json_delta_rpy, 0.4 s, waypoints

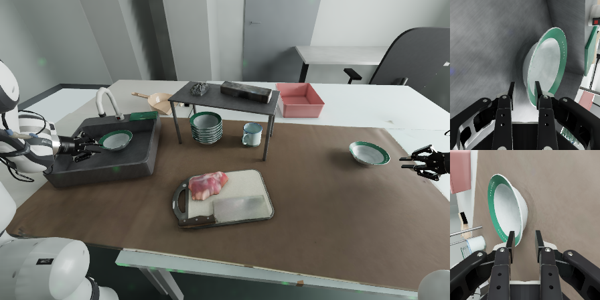R 555 -627 72, 58 55 -60, -44 -41 -80, 29. L 535 681 63, 69 -32 -65, 60 -26 76, 31. Camera -73 3 623, 75 11 -65, 12 -99 -2

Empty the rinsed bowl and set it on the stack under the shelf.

{"left": {"position": {"x": 10.3, "y": -2.0, "z": -6.6}, "rotation": {"roll": -1.1, "pitch": -4.4, "yaw": -0.1}}}
